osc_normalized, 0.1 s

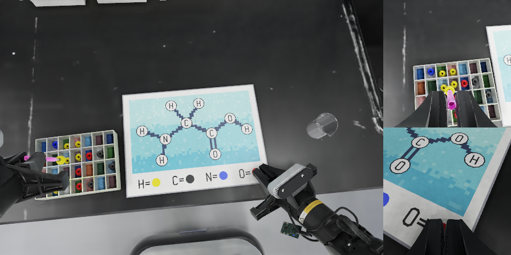R 273 -135 18, 67 41 -62, 52 -86 -1, 0. L 306 276 193, 58 -4 -81, -6 -100 1, 6. Camera 218 48 632, 27 -6 -96, -9 -100 4

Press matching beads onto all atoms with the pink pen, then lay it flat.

[0.003, -0.001, 0.000, -0.003, -0.004, 0.004, 1.00, 0.071, -0.148, -0.017, 0.002, 0.002, -0.102, 1.00]
